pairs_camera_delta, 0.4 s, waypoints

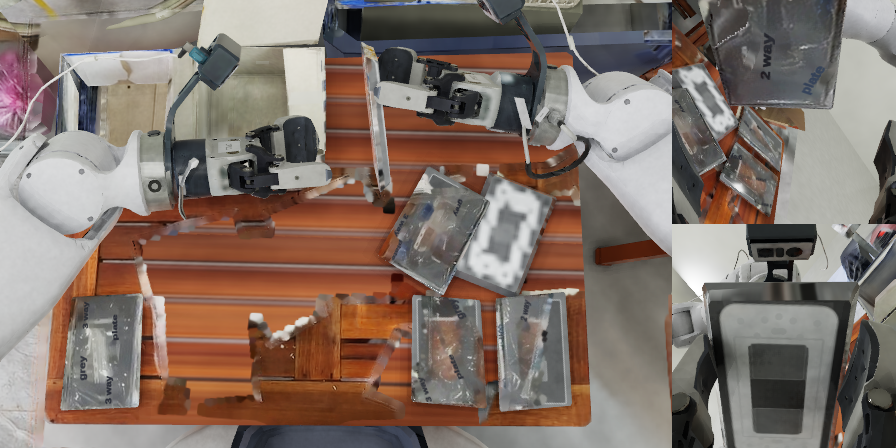R 41 -134 789, -99 -13 -7, -2 -38 92, 72. L -11 -66 804, 99 -10 7, 10 36 -93, 103. Camera 988, 0 -23 -97

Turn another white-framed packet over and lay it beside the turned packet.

R: position x=-3 y=+0 z=-7 rotation rx=-0.6 ry=-2.2 rz=+0.9 grip=-41 | L: position x=+8 y=-7 z=-5 rotation rx=+0.7 ry=+2.2 rz=-0.3 grip=+1
